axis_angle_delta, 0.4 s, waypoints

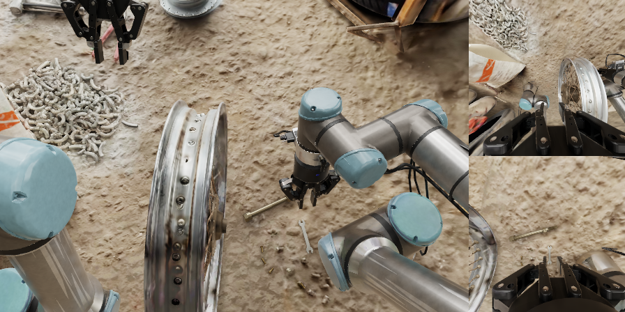R 111 -228 112, -26 0 -97, -1 -100 0, 28. L 311 122 481, -54 14 -83, -26 -97 1, 36. Camera -197 7 1051, 44 -9 -90, -19 -98 0

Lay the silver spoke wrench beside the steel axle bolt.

right position: 0.2 0.0 0.6; rotation: 0.05 -0.69 0.72 0.1
left position: 0.0 0.0 0.0; gripper: 3.6
